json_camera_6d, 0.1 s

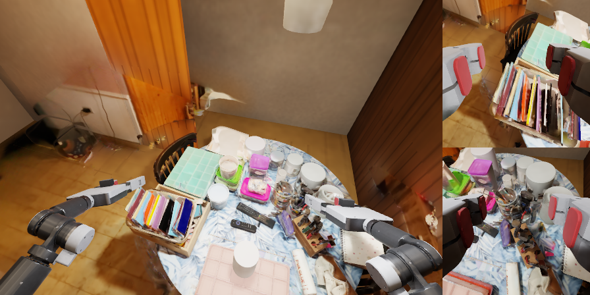R 410 212 855, -4 -3 100, 99 10 4, 105. L -397 149 908, 5 -6 100, 99 -11 -5, 105. Base. Camera 1089, -1 -70 -71
{"right": {"position": [0.410, 0.212, 0.855], "rotation": [0.103, -0.994, -0.026, 0.994, 0.102, 0.039], "gripper": 0.105}, "left": {"position": [-0.397, 0.149, 0.908], "rotation": [-0.117, -0.991, -0.057, 0.992, -0.114, -0.054], "gripper": 0.105}, "base": [0.000, 0.000, 0.000]}

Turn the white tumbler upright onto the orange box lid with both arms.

{"right": {"position": [0.411, 0.217, 0.845], "rotation": [0.270, -0.963, 0.019, 0.957, 0.270, 0.105], "gripper": 0.105}, "left": {"position": [-0.399, 0.152, 0.902], "rotation": [-0.289, -0.956, -0.049, 0.954, -0.283, -0.103], "gripper": 0.106}, "base": [0.000, 0.000, 0.000]}
